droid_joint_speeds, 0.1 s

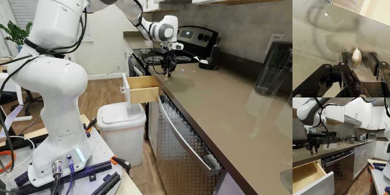R joints 28 31 -20 -95 12 125 12, 669 133 16, 1 0 -100, 12 99 0, 40. Camera -23 -494 352, 55 68 -49, 78 -63 0

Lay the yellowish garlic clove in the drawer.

[-0.01, 0.02, 0.00, 0.04, 0.01, -0.06, -0.02, 1.00]
